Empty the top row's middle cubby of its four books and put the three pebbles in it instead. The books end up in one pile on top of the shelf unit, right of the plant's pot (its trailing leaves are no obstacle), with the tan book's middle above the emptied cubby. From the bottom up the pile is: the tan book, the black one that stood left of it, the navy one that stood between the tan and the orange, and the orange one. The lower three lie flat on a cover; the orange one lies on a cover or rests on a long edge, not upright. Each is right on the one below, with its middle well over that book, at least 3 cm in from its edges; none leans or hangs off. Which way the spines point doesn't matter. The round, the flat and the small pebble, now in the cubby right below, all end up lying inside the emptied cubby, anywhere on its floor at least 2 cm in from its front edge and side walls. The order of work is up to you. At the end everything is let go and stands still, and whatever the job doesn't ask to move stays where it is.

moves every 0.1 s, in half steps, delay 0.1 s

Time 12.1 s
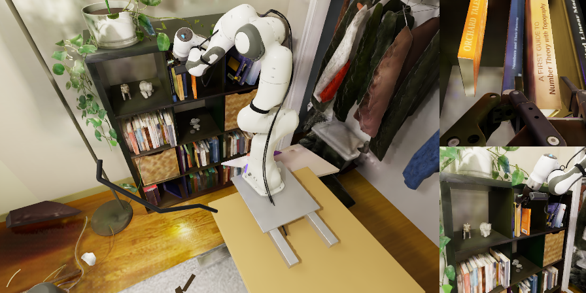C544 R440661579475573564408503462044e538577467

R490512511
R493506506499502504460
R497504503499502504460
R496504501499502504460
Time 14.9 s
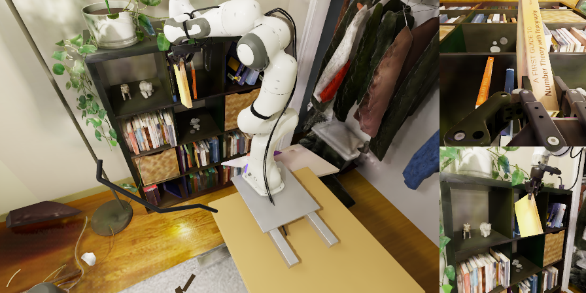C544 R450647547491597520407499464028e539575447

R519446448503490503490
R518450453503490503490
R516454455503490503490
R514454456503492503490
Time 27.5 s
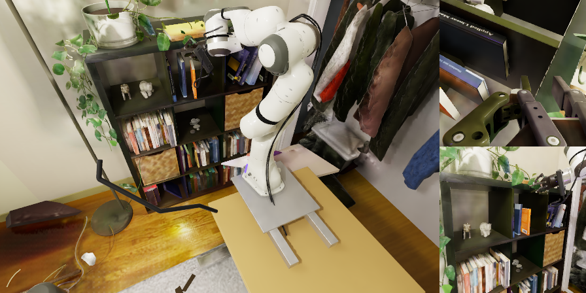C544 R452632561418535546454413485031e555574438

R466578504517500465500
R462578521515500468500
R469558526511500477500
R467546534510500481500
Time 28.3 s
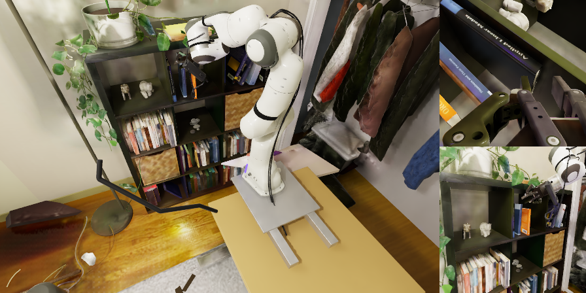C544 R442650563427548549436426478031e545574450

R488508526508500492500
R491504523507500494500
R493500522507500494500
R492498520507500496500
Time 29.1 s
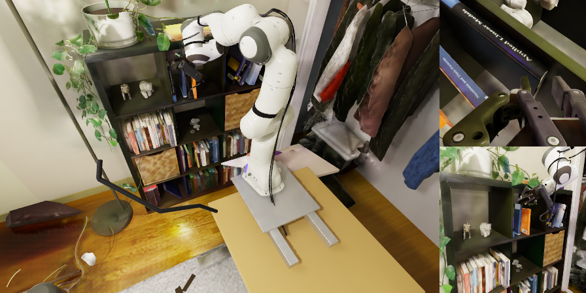C544 R437653568428549549435427477031e540575457

R506494509507500494500
R508494506507500494500
R508494506507500494500
R507494504505500497500
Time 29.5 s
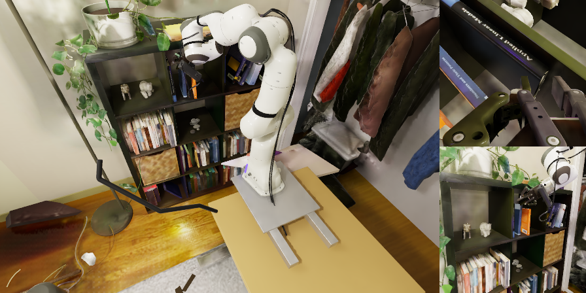C544 R436653568428549550435428478031e540575458

R507494504505500497500
R508494506505500497500
R508494506505500497500
R507494504505500497500
R507494504505500497500
R507496504505500497500
R507496504505500497500
R508494506505500497500
R508494506505500497500
R508494506505500497500
R507494504505500497500
R509494504505500497500
R509494504505500497500
R509494504505500497500
R509494504505500497500
R509494504505500497500
R507494504505500497500
R505494503
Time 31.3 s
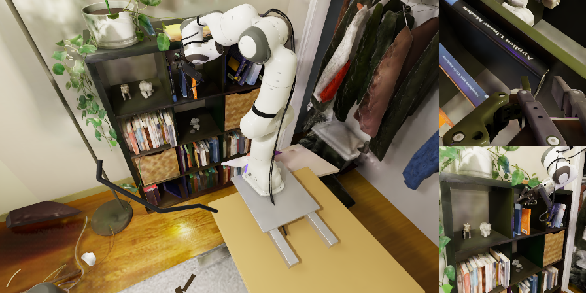C544 R437653569429549550434429477031e540575458

R504496501
R502496500
R502496500
R499498504
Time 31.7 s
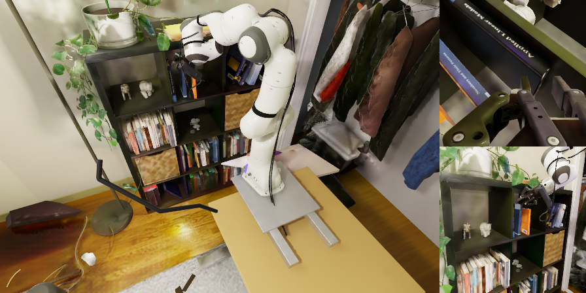C544 R437652569429549551434429476031e539575458

R496498509
R493498512
R489500515
R488502517
R488504517
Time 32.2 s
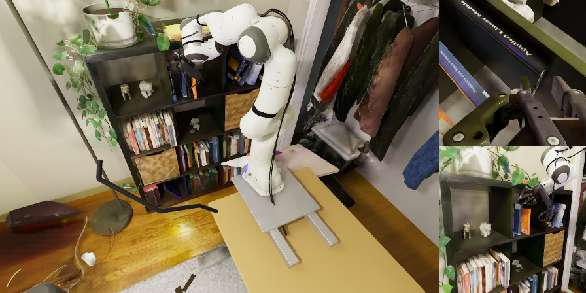C544 R436652570429549551434429476031e539575459

R486506520
R486504520
R488504519
R488504519
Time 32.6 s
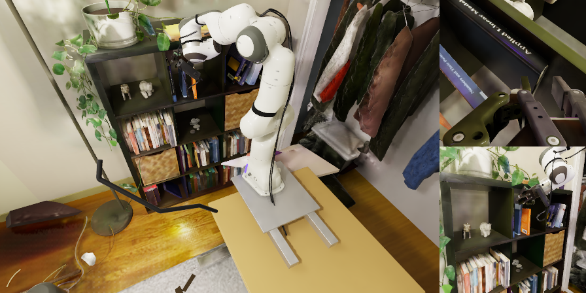C544 R434652572429549551434428477031e538576461

R488504519
R488504519
R489504521
R489504521
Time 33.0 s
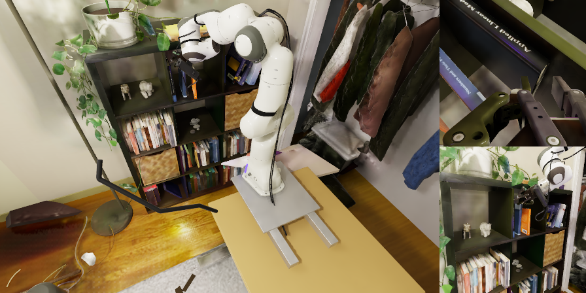C544 R433652574429548551434428477031e536577463

R490504521
R493504516
R494502512
R497506507
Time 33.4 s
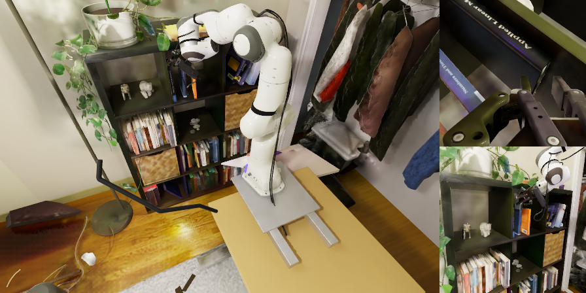C544 R432652576429548551434428477031e535577465

R499510504
R499514504
R499516504
R499518502
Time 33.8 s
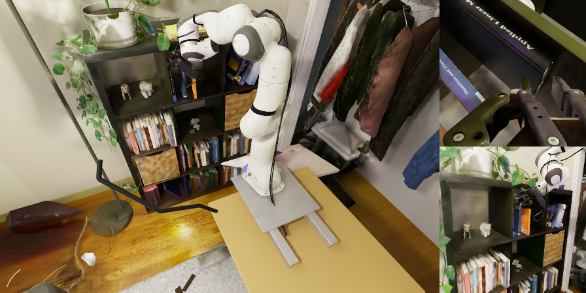C544 R432654576429549551434429476031e535577466

R499516504
R499516504
R499514504
R499514504
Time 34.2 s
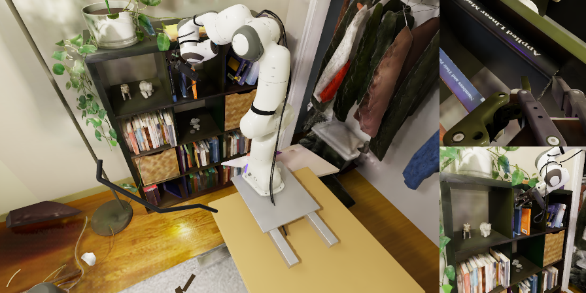C544 R431656576429549551433429476031e534578467

R501514504
R501520504
R500500500
hold
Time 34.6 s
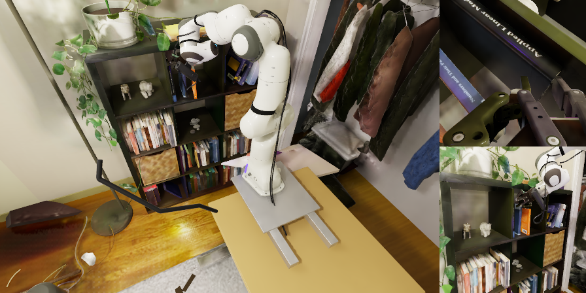C544 R431656576429549551434429476031e534578467

hold
hold
R500506500
R500512500
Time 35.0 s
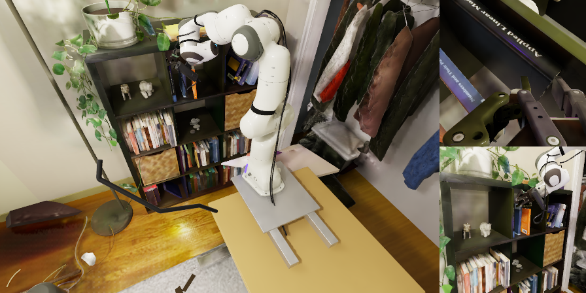C544 R431656576429549551434429475031e534578467

R504514501
R507516503
R518516506
R529516512
R541516515
R545516516
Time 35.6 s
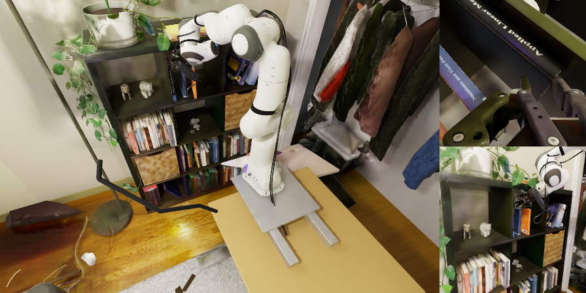C544 R432656577430549552434429476031e534578467

R539516509
R537516502
R534516496
R526512490
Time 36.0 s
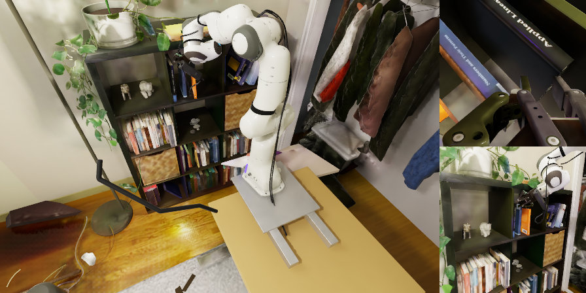C544 R437657581430549553433430476031e535578468

R518502488
R513494487
R511482487
R511474487
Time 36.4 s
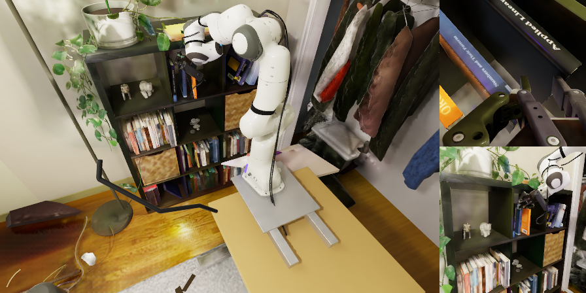C544 R438659581431550552432431476031e535578468

R511474485
R513478485
R512482483
R512488483
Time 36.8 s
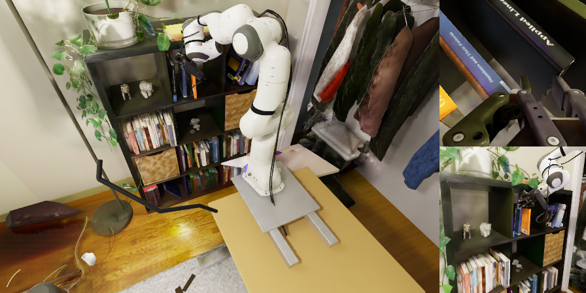C544 R438656582431550552432430476031e536578467

R512490483
R512492483
R512492483
R512492483
R512492483
R512492483
R510492483
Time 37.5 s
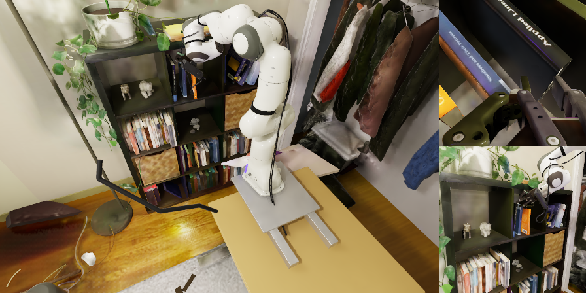C544 R439656581430549552433430476031e536577466

R509492486
R506494490
R501498494
hold
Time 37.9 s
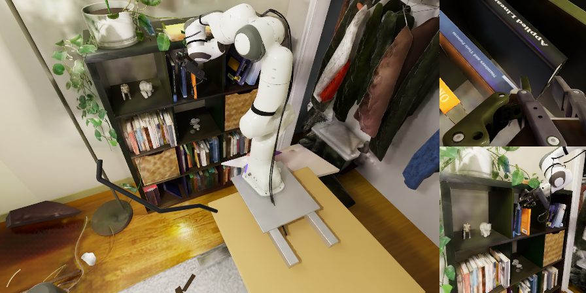C544 R440655580430549551433429476031e537577465

hold
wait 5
R496496501
R494490499
R486490495
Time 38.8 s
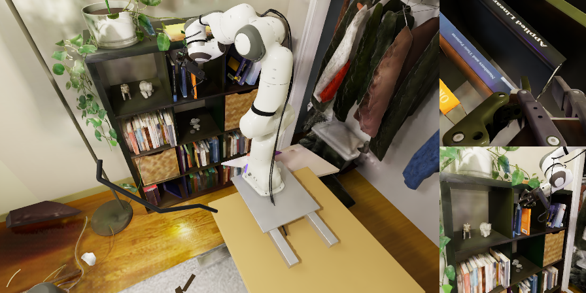C544 R440655580429549551434429476031e537577464

R478490493
R480494492
R483498498
R488506503
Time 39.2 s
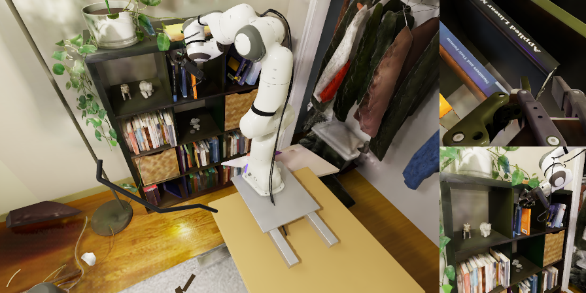C544 R438655578429549550434429475031e537577464

R493512506
R496516507
R496522507
R500524510
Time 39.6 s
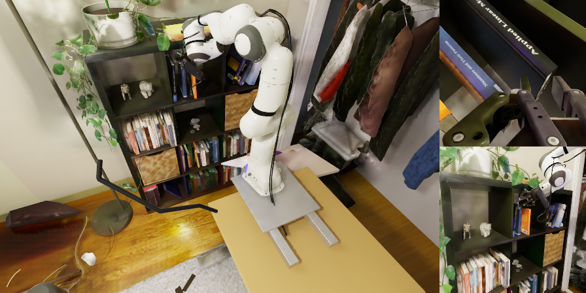C544 R437655577428549550435428476031e537577464

R505524511
R510520516
R512516518
R510512518
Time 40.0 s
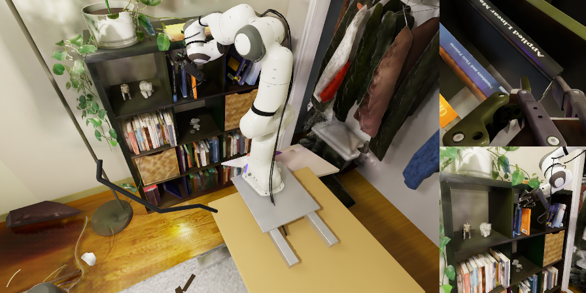C544 R439657578429549550434428477031e537577464

R510512516
R505510513
R502510510
R502498508
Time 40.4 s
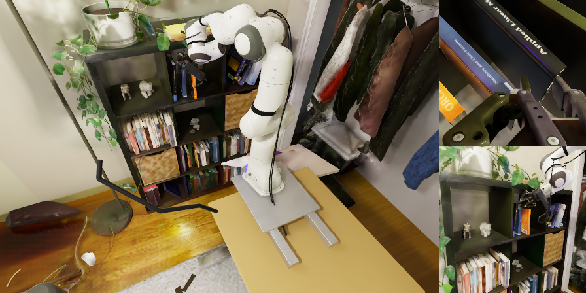C544 R440657579429549550434428477031e537577464

R500488508
R500488508
R500488508
R502490508
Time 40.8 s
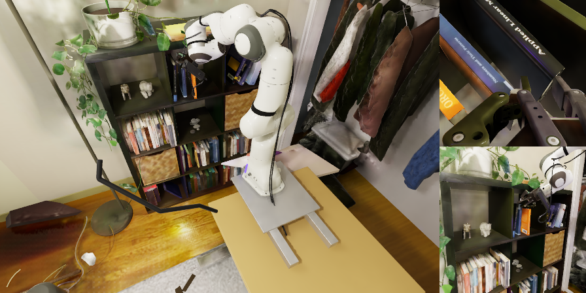C544 R440656579429550550433429476031e537577464

R502490508
R502492508
R499492506
R499492504
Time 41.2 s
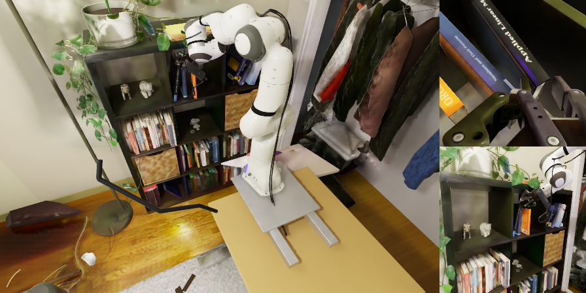C544 R440656579429550550433429476031e538577464

R499492504
R499492504
R499492504
R499492504
R499492504
R499494504
R497496505
R497498503
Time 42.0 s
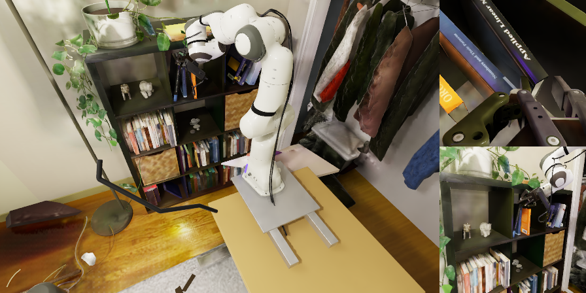C544 R441655580429549551433429476031e538577464

R496498501
R496500501
R496500501
R496500501
R496500501
R496500501
R496500501
R496500501
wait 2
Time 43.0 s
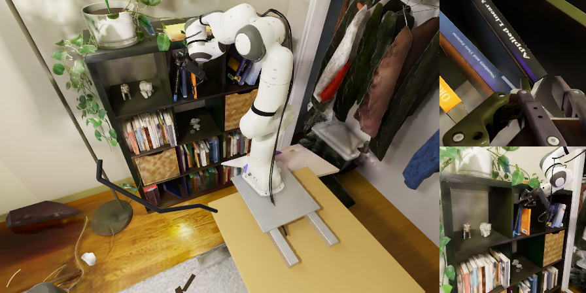C544 R440655579429549551434429476031e538576464

hold
R501502504
R501502504
R499506502502500491500
R496508501502498483500
R494512501502498475500
R493516497501498471500
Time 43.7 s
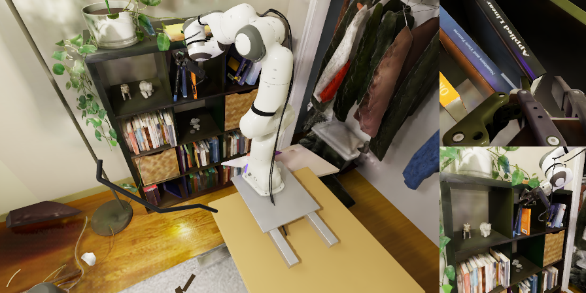C544 R440654580431552551430434474031e537577464

R493526496503498469500
R495532495503498469500
R495536495503496469500
R497538497503496469500
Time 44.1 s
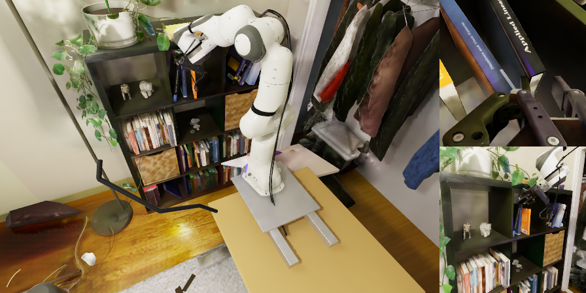C544 R439654580439561550421446471031e537577464

R498538499503498469500
R502538501503498469500
R505538503503498470500
R503538503503498469500
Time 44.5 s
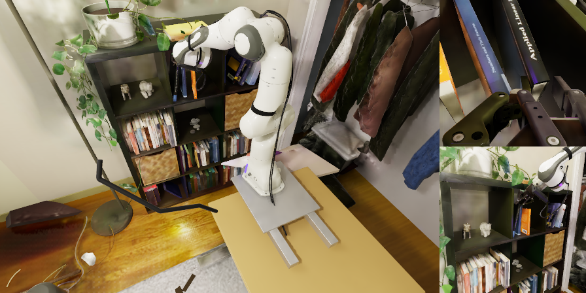C544 R437657580449569551414459469031e537577465

R501538504501496469500
R497534505501496469500
R491530506501496469500
R485528508501496469500
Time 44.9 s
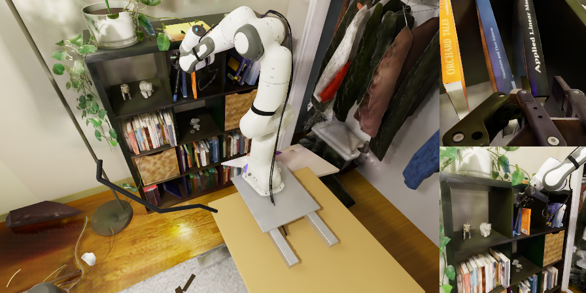C544 R439661579459575552409474467031e537577467

R483524508501496479500
R484518510501496487500
R488516509501498494500
R492514508
